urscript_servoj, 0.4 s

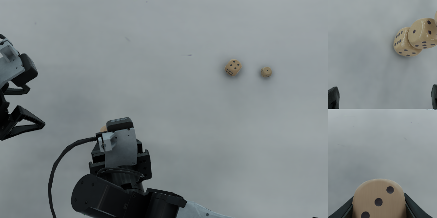R joints 71 94 57 -11 47 40, 248 25 153, 84 19 -50, 21 -98 -1, 40. L joints -3 97 73 -62 44 52, 309 178 150, 2 -69 -72, -84 -40 36, 92. Camera 48 7 972, 29 -9 -95, -2 -100 9
servoj([1.2309, 1.6398, 0.9980, -0.1878, 0.8243, 0.6906]) # right
rq_move(152) # right
servoj([-0.0527, 1.6973, 1.2775, -1.0813, 0.7627, 0.9136]) # left
rq_move(17) # left

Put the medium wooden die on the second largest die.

servoj([1.2333, 1.6647, 0.9637, -0.1363, 0.8205, 0.6989]) # right
rq_move(255) # right
rq_move(14) # left
